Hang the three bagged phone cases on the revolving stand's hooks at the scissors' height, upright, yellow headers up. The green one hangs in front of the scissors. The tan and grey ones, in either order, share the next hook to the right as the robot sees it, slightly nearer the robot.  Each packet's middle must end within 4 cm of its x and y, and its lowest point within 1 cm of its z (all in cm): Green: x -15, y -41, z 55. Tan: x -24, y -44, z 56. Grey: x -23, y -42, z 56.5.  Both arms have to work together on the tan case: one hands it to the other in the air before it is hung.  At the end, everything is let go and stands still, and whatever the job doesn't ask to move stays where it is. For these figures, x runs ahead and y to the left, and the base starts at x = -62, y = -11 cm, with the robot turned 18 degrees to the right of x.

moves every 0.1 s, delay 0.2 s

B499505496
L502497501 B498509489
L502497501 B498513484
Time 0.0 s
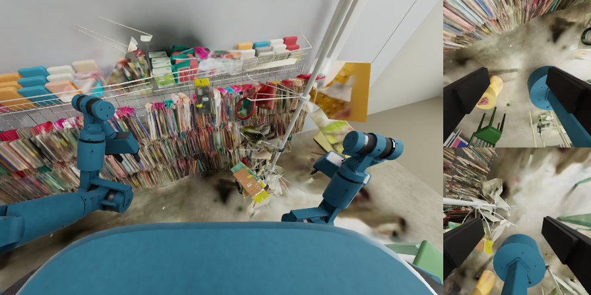C550 R610646329502597525573515434073e581637283 L395640351499600501600501501072e391622304 E500550

L501498500 B497516482
B497517480
B496517479
B496517479
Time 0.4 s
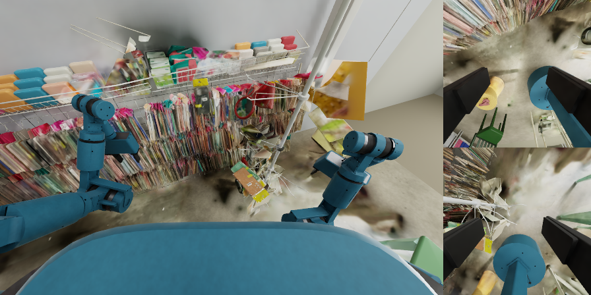C550 R608649327503597525573515433073e580639282 L394643351499600501600501500072e389624304 E500550

B496517479
B496517479
B496517479
B496517479
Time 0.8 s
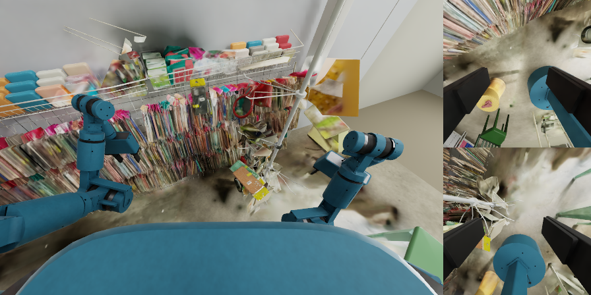C549 R608647331502597525573515434073e580638286 L394641354499600501600501501072e389623307 E500550

B496517479
B496517479
B496517479
B496517479
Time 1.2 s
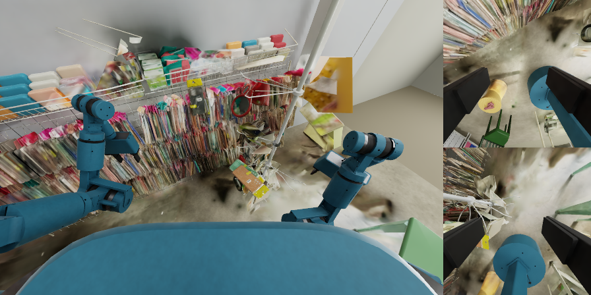C550 R605651328503597525573515433073e577641283 L391645352499600501600501501072e386626305 E500550

B496517479
B496517479
B496517479
B496517479
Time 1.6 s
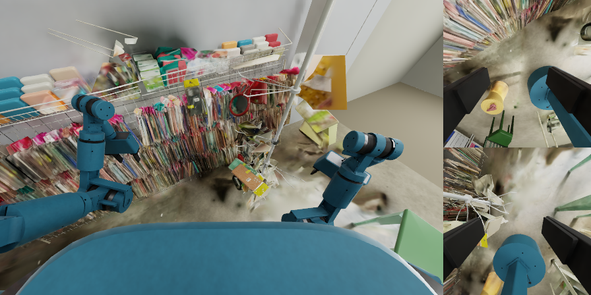C550 R609653332502597525573515433073e581643286 L395647355499600501600501501072e390628307 E500550

B496517479
B496517479
B496517479
B496517479
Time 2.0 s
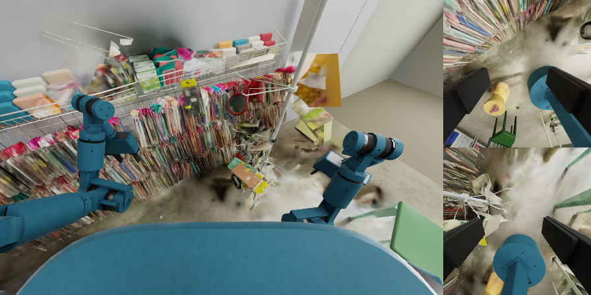C550 R609650328503597525572515432073e580640283 L395644354499600501600501499072e389625307 E500550

B496517479
B496517479
B496517479
B496518479
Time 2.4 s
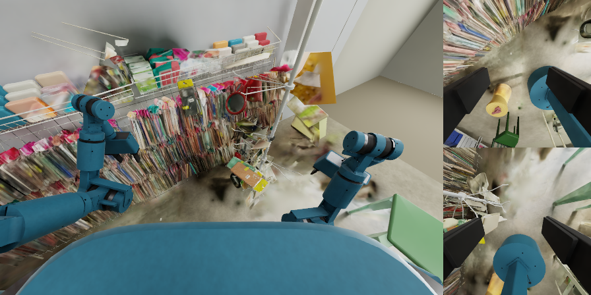C550 R612649329502597525573515434073e584640284 L397643352499600501600501501072e393625304 E500550

B497518479
B497518479
B497517479
B498513485
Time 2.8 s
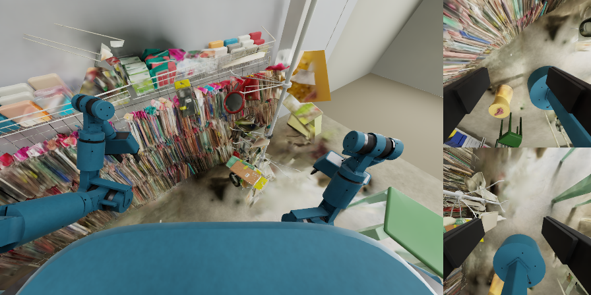C550 R607645327503597525573515433073e579635282 L393639351499600501600501500072e388620304 E500550

B499508490
B500504495
hold
hold
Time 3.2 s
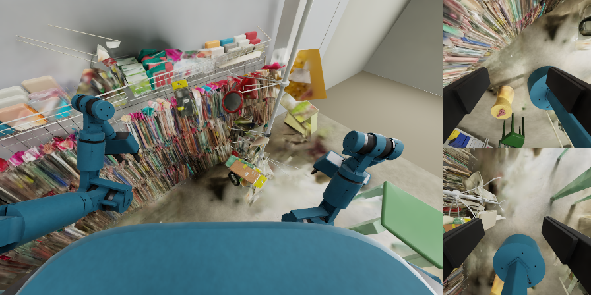C549 R609648330502597525574515434073e582638284 L395642350499600501600501502072e391623303 E500550

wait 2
L501501501e500500500
L504504503501503499500e501502498
L509509506501506498500e503504496
L513513508502507498500e504506495
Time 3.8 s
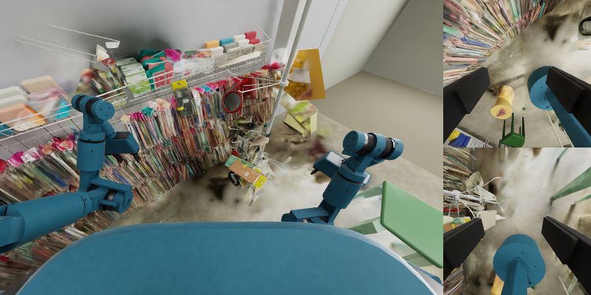C549 R609648330502597525574515435073e582638284 L395642351500600502600500501072e391624302 E500550

L517517509503510498500e505509492
L521521511503513497500e507510491
L525524512504514496500e508511489
L530527513505515496500e509513487
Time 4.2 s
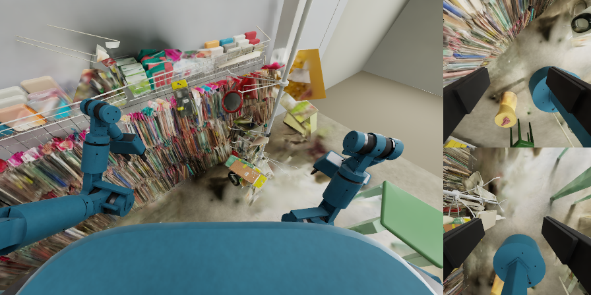C549 R609648330502597525574515435073e582638284 L402649356504600507599497484072e393627299 E500550

L533530513506517495500e510514486
L537532512507519495500e511515484
L540534511507520495500e512515483
L543535510508521495500e513515481
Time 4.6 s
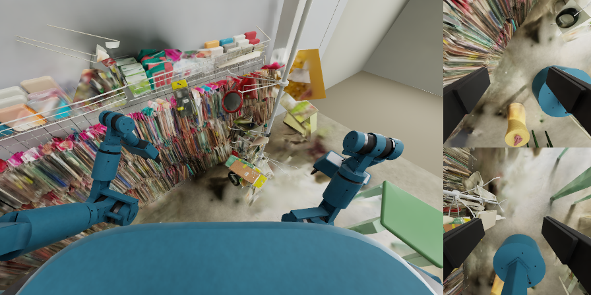C549 R609648330502597525574515435073e582638284 L416661363514598515591493458072e397633293 E500550

L546535508510521495500e513516479
L549535506511522495500e514516477
L551534503512522496500e514516476
L553533501514521496500e514515474
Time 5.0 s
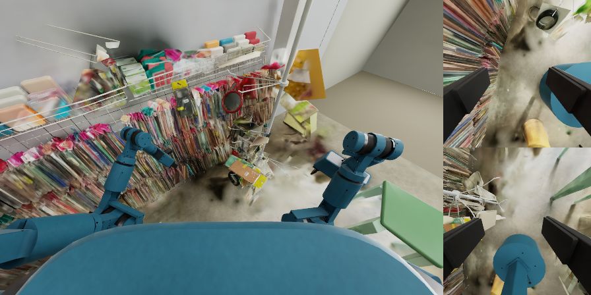C549 R609648330502597525574515435073e582638284 L437676368527593523570497429072e403639285 E500550

L554532498515522496500e515515472
L555530494516521496500e516513472
L555526492517520496500e516512471
L554523489517519497500e516511471
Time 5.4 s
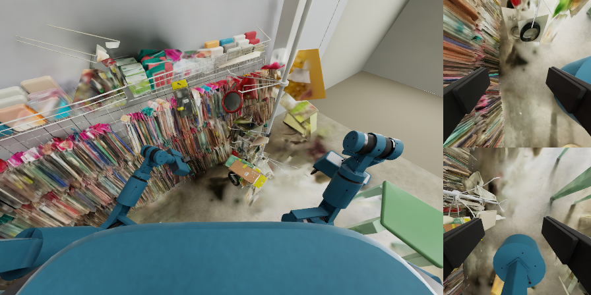C549 R609648330502597525574515435073e582638284 L460690369542584534543515411072e410645274 E500550

L553520487518517497500e516509470
L553517485520516497500e516508469
L551513482520515498500e516507469
L548509480520513499500e516505471
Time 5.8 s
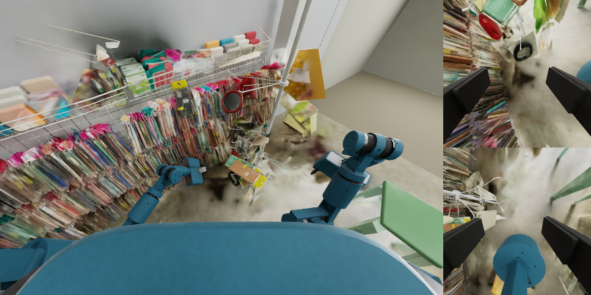C549 R609648330502597525574515435073e582638284 L484698366556570544518542411072e417650261 E500550

L545506479521511499500e515504470
L542503478520510500500e515503471
L539500478520508500500e515501473
L536496478520506500500e514500473
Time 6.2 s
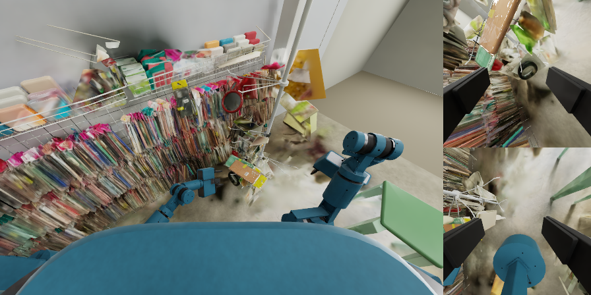C549 R609648330502597525574515435073e582638284 L504700358565554553502569428072e423652248 E500550

L531494477519505501500e513499474
L528492478518504501500e513499476
L525491479517502501500e512498477
L521490480516501501500e511497479
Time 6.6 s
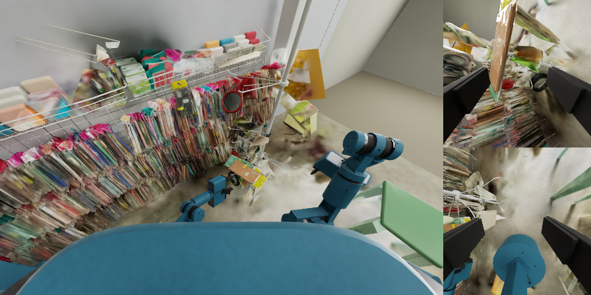C549 R609648330502597525574515435073e582638284 L518697349569537562495588453072e429652237 E500550

L518490480514500502500e510497480
L515490483512499502500e509497482
L513490484511499502500e508497485
L510491486510499501500e506497487
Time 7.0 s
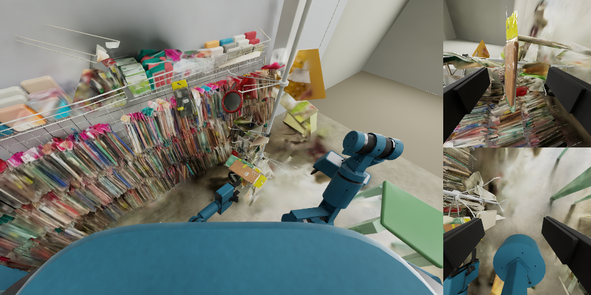C549 R609648330502597525574515435073e582638284 L526692341568524569492596475072e434651229 E500550

L508492488508499501500e504498490
L506494491506499502500e504498492
L504495494504499500500e503498494
L502497496502499500500e502499497
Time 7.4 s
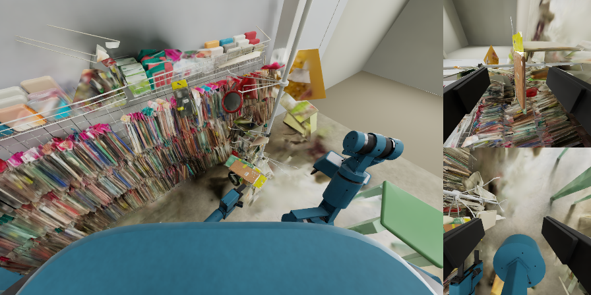C549 R609648330502597525574515435073e582638284 L530689336567517573489599488072e436650224 E500550

Le501500499
hold
hold
hold
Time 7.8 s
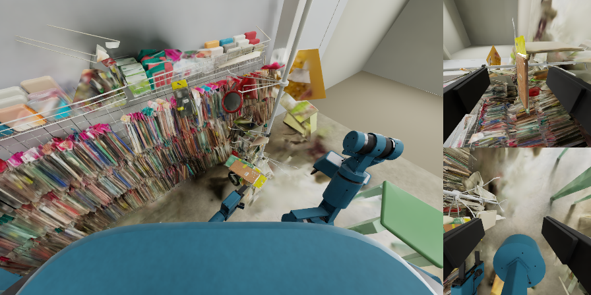C549 R609648330502597525574515435073e582638284 L530688335566515574489599489072e437649223 E500550

hold
R501500500e500500500
R503499501500502499500e502501499
R506499503501504498500e504502498
R509499504502506497500e505503497
R512498504502508496500e507503497
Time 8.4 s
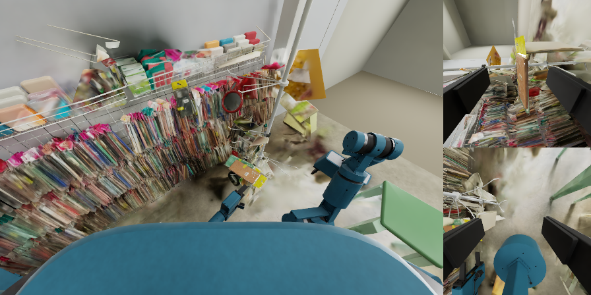C549 R611648331504597526572515432073e583639284 L530688335566515574489599489072e437649223 E500550

R514497505502509494500e509503497
R516496507503511493500e511504496
R518495507505512493500e512504495
R520493508506512493500e514505494
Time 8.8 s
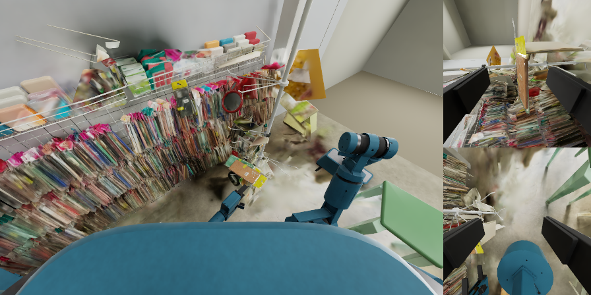C549 R616646334516595528562513423073e587640283 L530688335566515574489599490072e437649223 E500550

R520492509507513492500e516504494
R521491510508514491500e516505492
R520490510509514491500e517505492
R519488510511513491500e518505491
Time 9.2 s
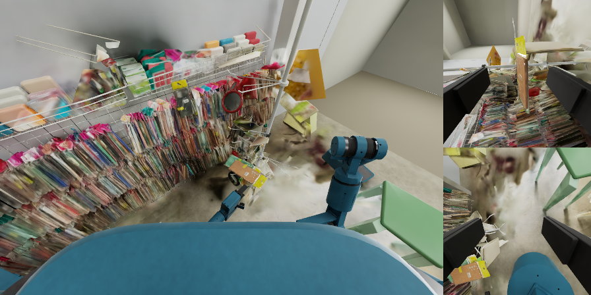C549 R625643338533588534546516413073e593642280 L530688335566515574489599490072e437649223 E500550

R518487511512512490500e519505490
R516486512513512490500e520504489
R513485513515511491500e520504489
R510485513516509491500e521504487
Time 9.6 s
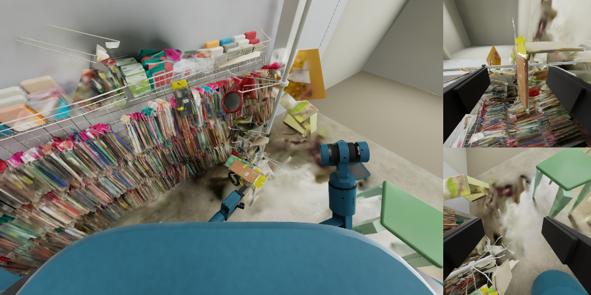C549 R633636344552574541531529409073e601644276 L530688335566515574489599490072e437649223 E500550

R506485513517507491500e521503486
R501485514518505492500e521503486
R496487514518503492500e522502486
R491489513519501493500e522502485
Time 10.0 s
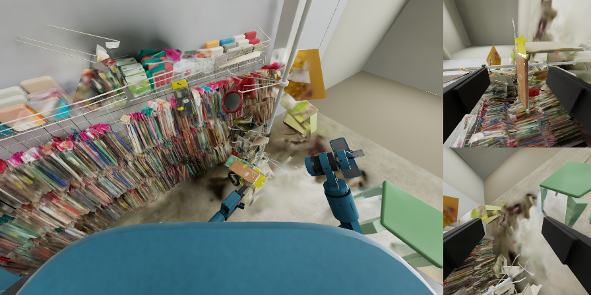C549 R635629350566554552525550417073e610645270 L530688335566515574489599490072e437649223 E500550

R487492512519498495500e522501484
R482495512518496496500e521500485
R477498510517494497500e520499486
R472502508516491499500e520499484
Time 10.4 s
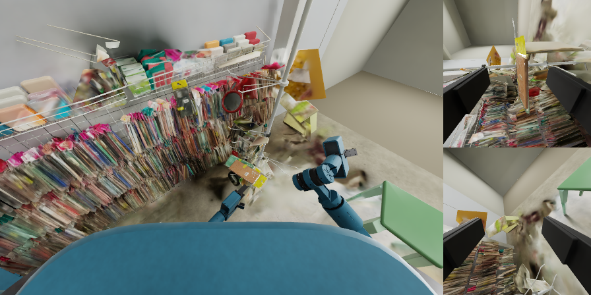C549 R629625357568531567530571436073e619646264 L530688335566515574489599490072e437649223 E500550

R469506506515489500500e520498484
R466511503514488501500e520498484
R463516499512487503500e519497485
R461521495509486504500e518497485
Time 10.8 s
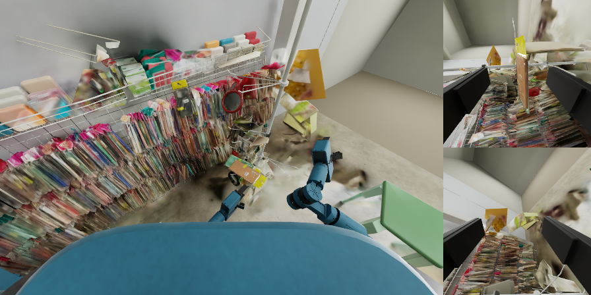C549 R614627360555513582537585462073e628645257 L530688335566515574489599490072e437649223 E500550

R460525491507485505500e517496484
R459528487506484506500e518496484
R460531483504484507500e518495485
R462534479501484508500e517495485
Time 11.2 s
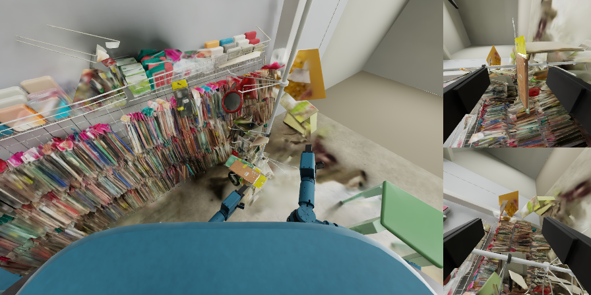C549 R596637356534506594535592482073e636644251 L530688335566515574489599490072e437649223 E500550

R464535475499484508500e516494485
R466536472498485508500e515494486
R469536470497486508500e513495488
R472536468495487508500e512494488
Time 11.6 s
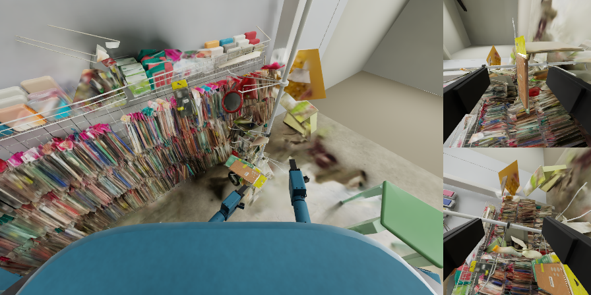C549 R579653345509509599525596490073e642641245 L530688335566515574489599490072e437649223 E500550

R475534467494488507500e511495489
R479531466494489507500e510495490
R482529467494491507500e509495491
R485526470494492505500e507496493
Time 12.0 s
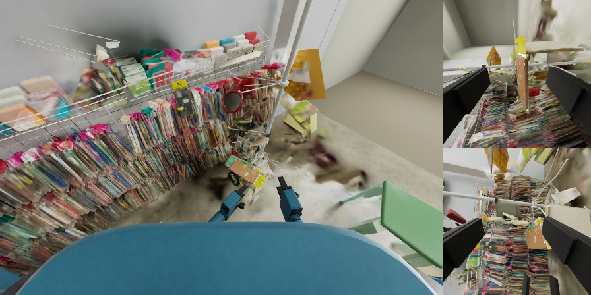C549 R567667331488517598514598485073e647639240 L530688335566515574489599490072e437649223 E500550

R487522473494493505500e507496494
R491518476495495504500e505497494
R493514481496496503500e504497496
R495510487497497502500e503498497
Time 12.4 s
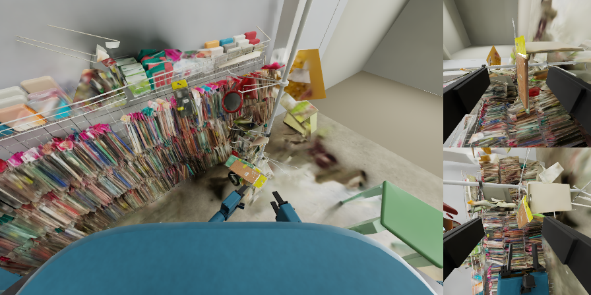C549 R561677318477524594508597478073e650637237 L530688335566515574489599490072e437649223 E500550

R498505493e502499498
R500502498e501499499
hold
hold
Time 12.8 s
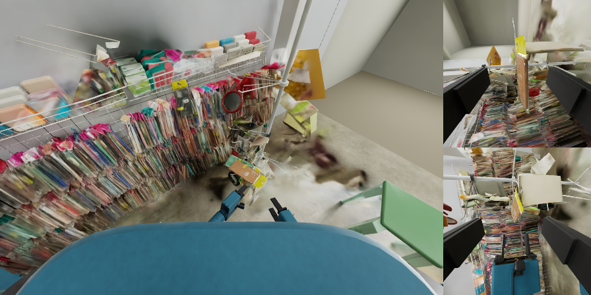C549 R560680314473526593507597475073e651637236 L530688335566515574489599490072e437649223 E500550

hold
hold
L503504504502500497493
L506507506504500495493
L507509507504501495481
